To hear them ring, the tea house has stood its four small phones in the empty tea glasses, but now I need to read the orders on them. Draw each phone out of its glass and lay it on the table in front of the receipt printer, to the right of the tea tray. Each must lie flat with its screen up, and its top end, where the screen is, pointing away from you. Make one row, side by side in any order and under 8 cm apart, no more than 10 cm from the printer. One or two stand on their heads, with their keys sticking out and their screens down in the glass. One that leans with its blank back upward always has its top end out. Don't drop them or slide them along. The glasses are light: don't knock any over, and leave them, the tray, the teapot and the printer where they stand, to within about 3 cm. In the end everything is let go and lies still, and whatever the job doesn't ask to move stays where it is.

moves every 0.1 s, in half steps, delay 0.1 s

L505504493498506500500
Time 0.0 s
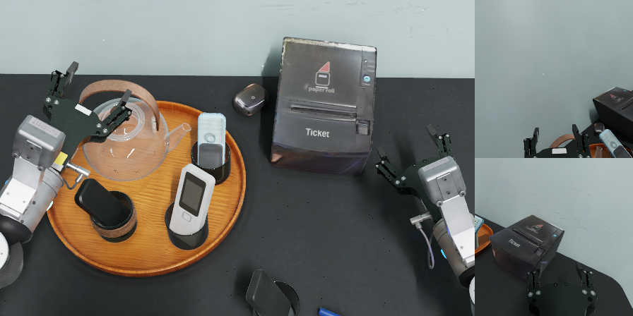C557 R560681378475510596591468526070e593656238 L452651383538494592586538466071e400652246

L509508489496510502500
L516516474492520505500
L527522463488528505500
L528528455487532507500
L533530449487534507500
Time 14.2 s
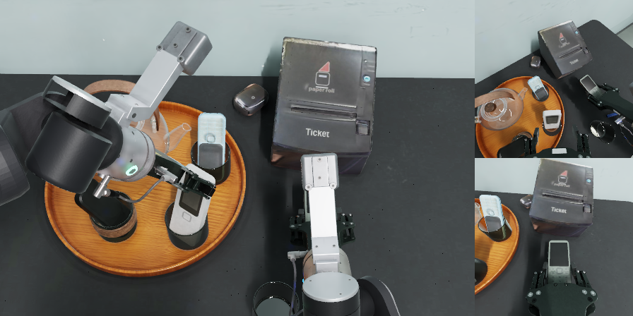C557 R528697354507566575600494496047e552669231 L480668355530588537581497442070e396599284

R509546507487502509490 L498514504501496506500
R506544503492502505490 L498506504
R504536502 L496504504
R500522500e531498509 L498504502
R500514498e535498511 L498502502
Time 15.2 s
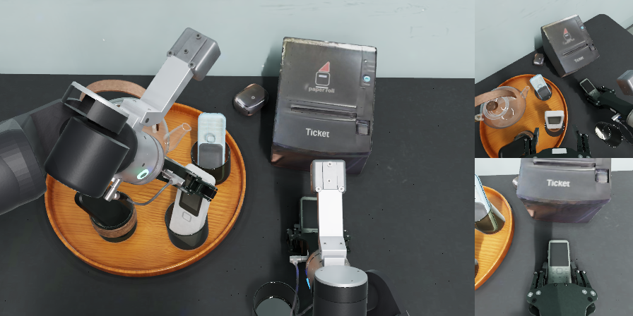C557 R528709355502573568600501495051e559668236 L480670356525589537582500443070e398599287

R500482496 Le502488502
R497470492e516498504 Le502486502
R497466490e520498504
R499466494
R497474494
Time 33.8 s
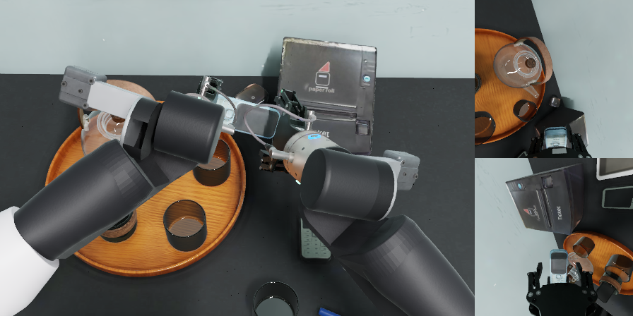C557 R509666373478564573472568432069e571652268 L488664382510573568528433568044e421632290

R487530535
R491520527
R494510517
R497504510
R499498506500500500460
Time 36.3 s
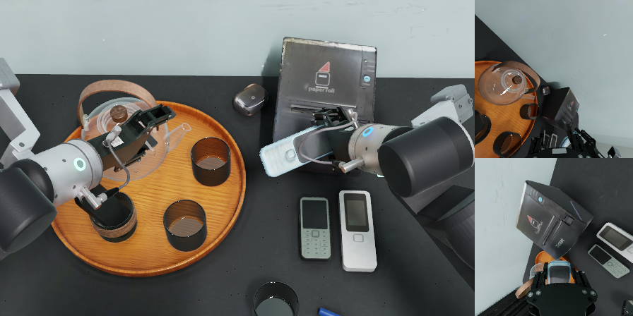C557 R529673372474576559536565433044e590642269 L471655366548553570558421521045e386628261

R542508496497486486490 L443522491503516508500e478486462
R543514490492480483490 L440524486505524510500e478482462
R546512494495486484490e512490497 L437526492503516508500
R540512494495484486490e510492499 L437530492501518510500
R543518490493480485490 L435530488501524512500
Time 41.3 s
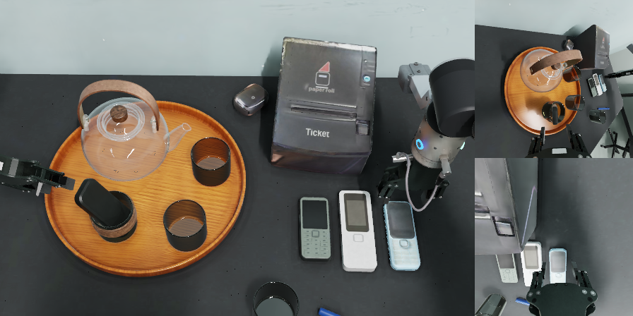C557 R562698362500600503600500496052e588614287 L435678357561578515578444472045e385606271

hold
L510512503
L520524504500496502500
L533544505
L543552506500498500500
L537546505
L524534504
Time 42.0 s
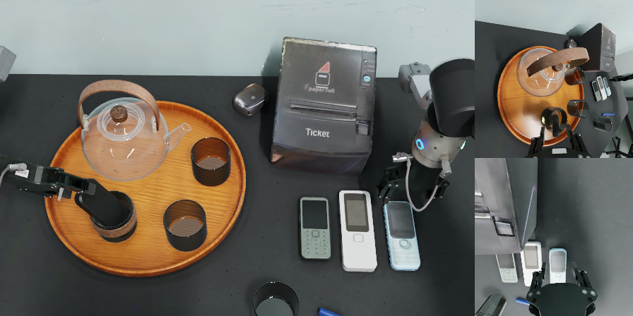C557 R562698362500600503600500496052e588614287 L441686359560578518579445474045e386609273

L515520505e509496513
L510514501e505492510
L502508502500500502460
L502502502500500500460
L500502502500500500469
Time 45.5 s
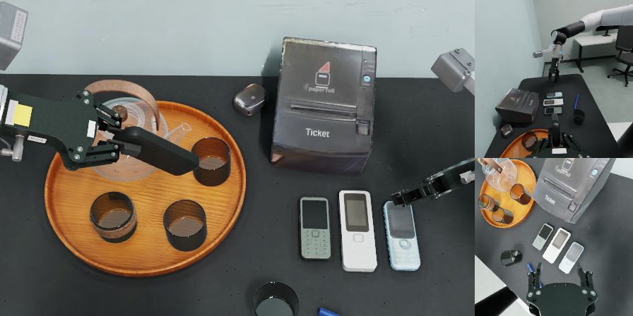C557 R557672351456587523582528550069e616599263 L470639347589545503498511401014e383599270

R488456461512476517500 L556490477527526493490
R488454459512476517500 L556494477527526493490
R488456459512478517500 L556494477526528494490
R486458461512478517500 L558496476526528494490
R486460459512476517500 L558498478527526493490
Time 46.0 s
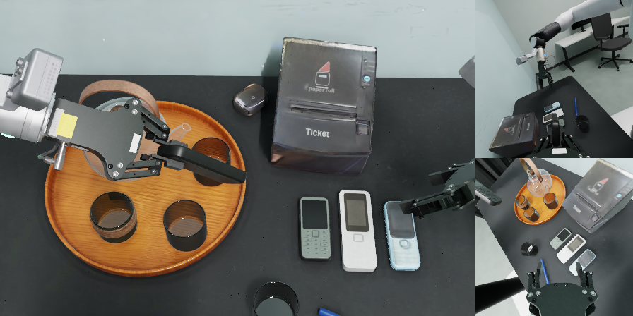C557 R554660343439576523565531569069e621597253 L483637341591540491476536410014e387601275

R486460459512476517500 L556500479527526493490
R486462461511476515500 L556500477526526494490
R484466461511476515500 L556500479526526494490
R482468463512476517500 L556502479526526494490
R483472465512476517500 L556502479526526494490
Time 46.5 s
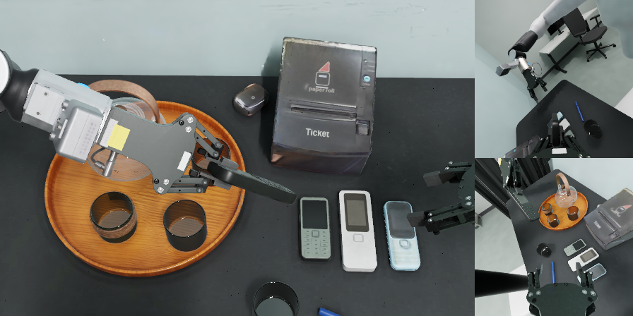C557 R550649335425563518545529585069e623596247 L497638335590539479458557429014e394603283

R485476467512476517500 L556504477527528493490
R485480469511476515500 L554504479527528493490
R485486471509476515500 L554504479525526492490
R483490473509476515500 L552506481525524492490
R482494478509478513500 L546506482524522494490e539504526
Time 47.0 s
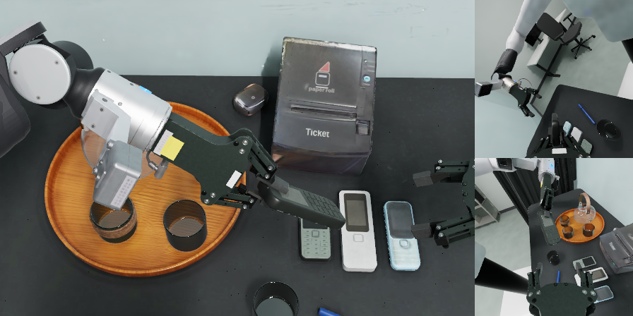C557 R546642329414550509522522595069e623597246 L510640329585541468448574458014e403605290

R486500481505484510500 L533502489516516495490
R489502485503486508500 L525502492512514497490
R491504485503486508500 L524506494512512497490
R491504487503486508500 L523502492512512497490
R493506487503488506500 L520502494510510497490
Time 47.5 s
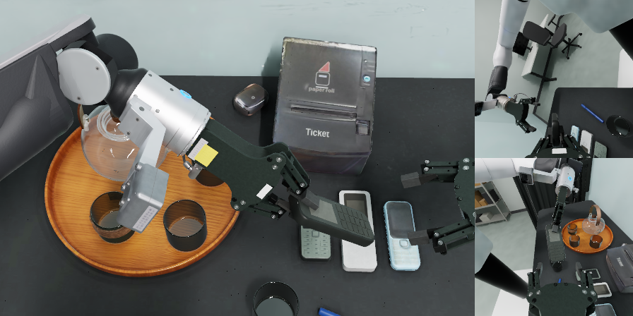C557 R543641327409542501509517598069e622598249 L517642326581543461446581476014e410606294

R493504489500490504500 L518500496508508497490e516520504
R495504488500492504500 L516500495508506497490e514522503
R495504488500492504500 L516500495508506495490
R495506486500492502500 L517500492508508495490
R495506488500494502500 L514500495506506497490
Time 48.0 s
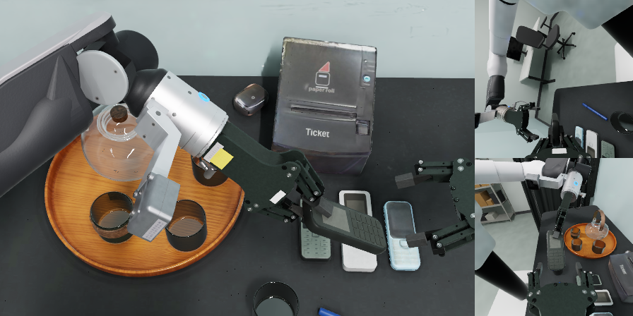C557 R542641327408538498504514599069e621599252 L520643325579545459446583487014e414609296

R497504488 L508498499
R499504488 L504496502
R499504490 L502496502
R499504490
R499504490
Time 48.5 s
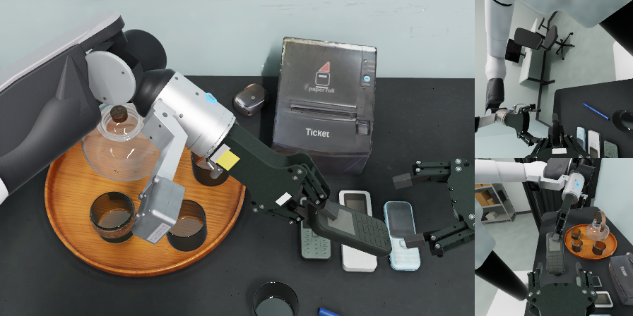C557 R541641327407538497503513599069e621599252 L521643324579546458446584489014e415609296

R499504492
R499504494
R500502496
hold
hold
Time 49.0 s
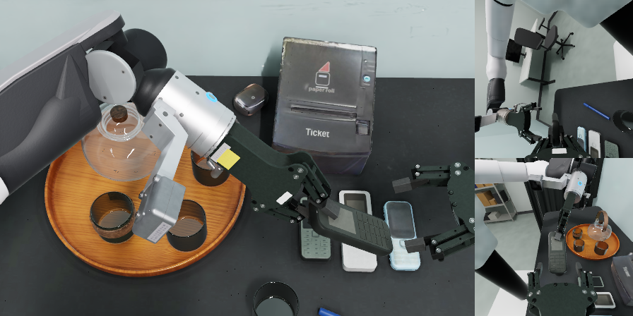C557 R541641326407538496501514599069e621600252 L522642325579545458446584489014e415609296

hold
R486506497502498500500
R474510496502496500500
R457518496
R447524497502498500500
R455520494
R465516493
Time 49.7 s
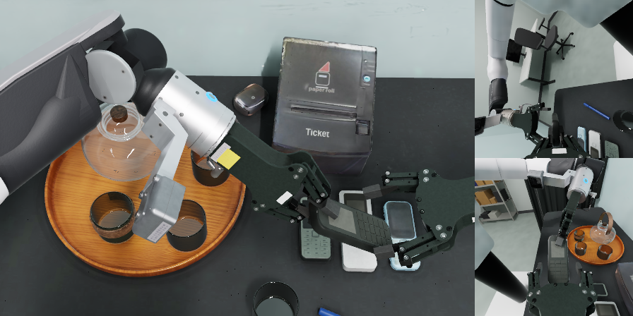C557 R532645325407538495499512599069e620601255 L522642325579545458446584489014e415609296

R480510498
R488506499 Le502512498
R496502500500500498460 Le502512498
R498502500500500498460
R500502502500500500460
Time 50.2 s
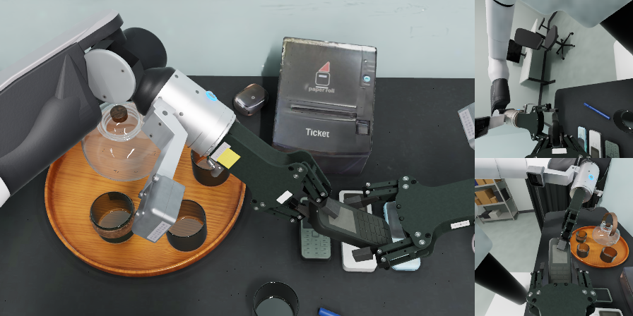C557 R529646324408538494499513599052e619601256 L522642325579545458447584490014e415610296

R500500500500500500460
R500500500500500500460
R500500500500500500460
L494500503500500500540
L488496505500500500540
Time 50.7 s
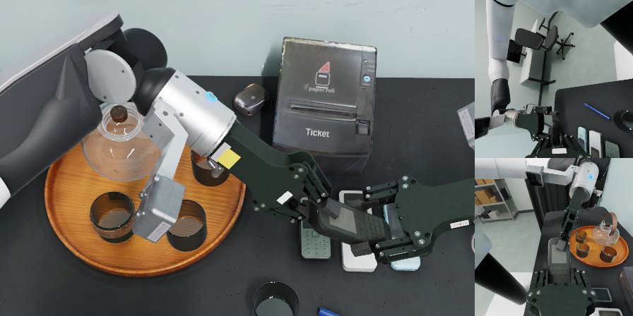C557 R529647324408538494499513599046e619601256 L522642325579545458447584490017e415610296

R502498502500504498490 L471484515500500500540
R506498501498510496490 L458478522500500500529
R513498505495522492490 L449476529502496502516
R513500507493530489490 L447476529504494504507
R509504509493534489490 L448474525506494503500
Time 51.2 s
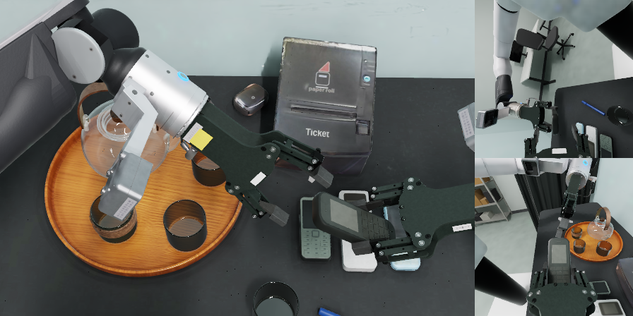C557 R530647325409542503510515598046e621600252 L513638329579545459447584489069e412607295

R503510514493536489490 L450476521508494503500
R498518518493536489490 L453480516506494503500
R492524521493534489490 L457480514504494504500e475466488
R486532523491534489490 L463484514504496504500e479466490
R482538526491534489490 L463484514506496503500
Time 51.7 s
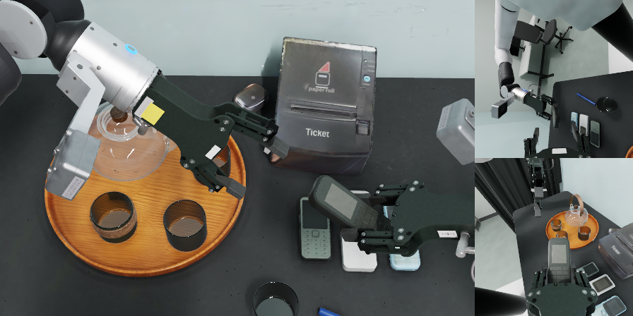C557 R530652331420552529544519588046e623599245 L502632334580549466445583490070e406601292

R474544525491532487490 L467486511504496502500
R470548527491532487490 L469486509504498502500
R466552527491532489490 L473490509504498502500
R466554527491530489490 L473490511504496502500
R464556527491530489490 L475490508e487480491
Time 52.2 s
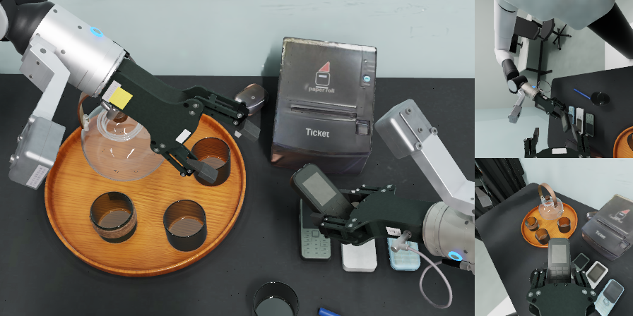C557 R525664340439563548572518567046e620602253 L495629337580552470444582491070e402597290

R463556530491530489490 L478490506502498502500e489482493
R473534517495518492490 L486496503
R473536517495518492490 L492498503
R477548530495528490490 L494498501
R473538517495518494490 L494498501
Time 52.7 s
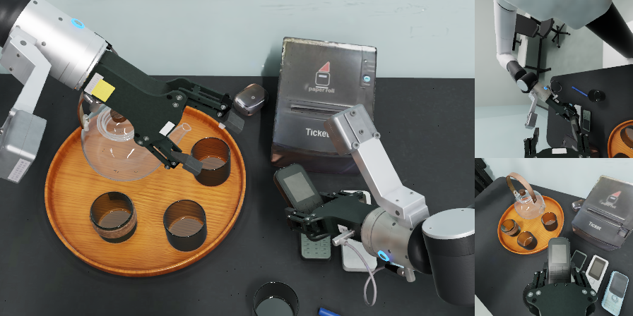C557 R520676348458571557587514547046e612607266 L492627338580553472443582491070e401594289

R475540514493520495490
R478552526493530491490
R475538514495518492490e455540534
R477540510495518492490e451542529
R484554520493530491490
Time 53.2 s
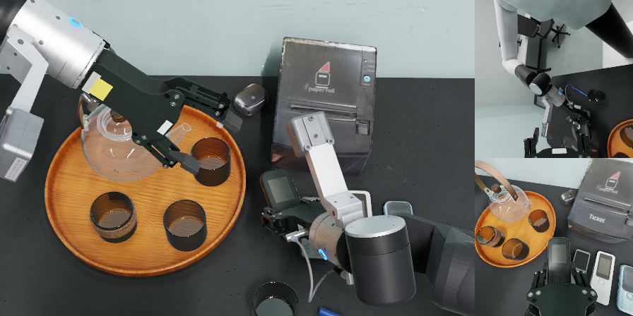C557 R515686352475576560596510527046e600616277 L491627338580553472443582491070e401595289

R475566512489534489490
R479562510491534489490
R484560505493526491490
R490562501493520493490
R496554498496512496490
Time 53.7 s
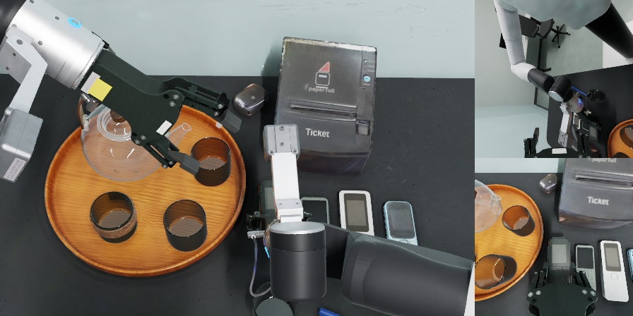C557 R512701356499581558600502500046e584625285 L491627338580553472443582491070e401595289

R498546496
R502528498
R502516498
R500506500
hold
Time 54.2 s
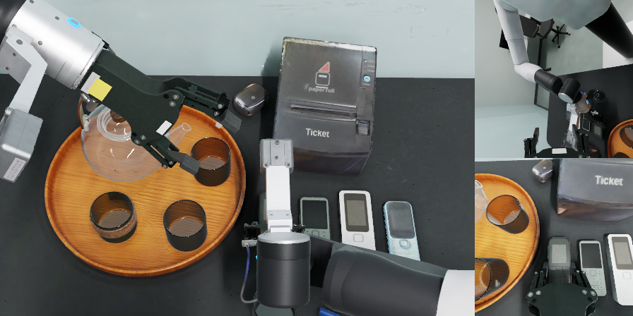C557 R512709356501582557600501496046e579629285 L491627338580553472443582491070e401595289

R500500498500500498514
R500500498500500498508
R500492498500500500506
R502484496
R503460492500502500516e511472509
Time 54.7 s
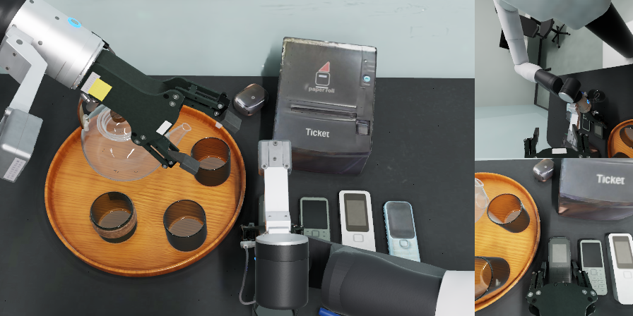C557 R511709355501582557600501497054e579629285 L491627338580553472443582491070e401595289

R503442490500502500517e515464511
R502454498502500498511
R502462498
R501462492
R500458496
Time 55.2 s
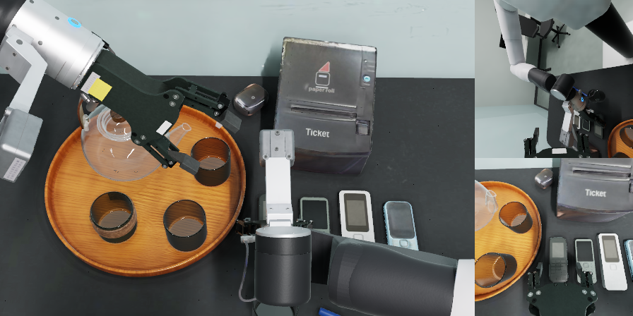C557 R511699353502582557600500496069e581624287 L491627338580553472443582491070e401595289

R502466496e509468509
R502472498e507466509
R504476502
R504482500
R504486496
